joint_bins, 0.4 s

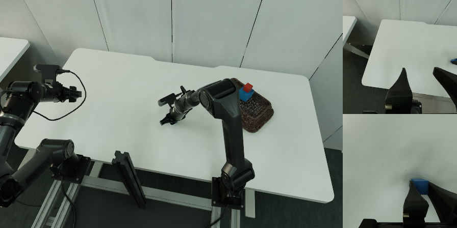R joints 37 120 -57 -7 11 3, 310 -50 20, 25 23 -94, 67 -74 -1, 29. L joints 7 36 -36 0 54 0, 187 328 285, 63 7 -78, 11 -99 0, 69. Camera -279 -140 915, 57 10 -82, 16 -99 -1

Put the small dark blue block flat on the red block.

128 121 127 132 136 124 0 128 128 128 128 128 128 178
